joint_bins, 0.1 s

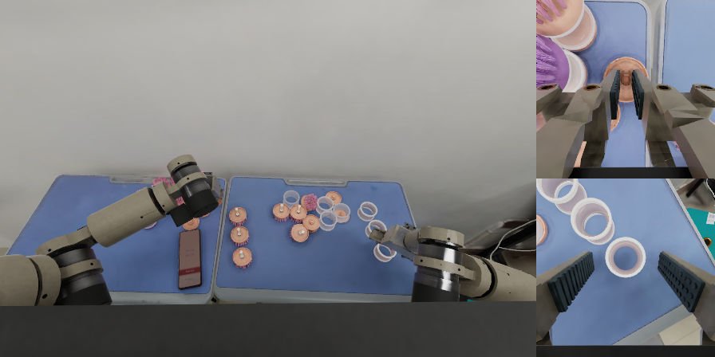R joints 126 -81 21 113 17 -121 -74, 339 -332 63, 32 -20 -93, -55 -83 -1, 65. L joints -117 -106 148 -69 2 86 -58, 525 172 25, 35 -1 -94, -2 -100 0, 12. Base. Head 0 53. Camera 78 0 721, 60 -1 -80, -1 -100 0

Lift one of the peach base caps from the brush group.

130 124 132 128 132 124 129 241 130 126 124 128 132 129 131 0 128 128 128 128 128
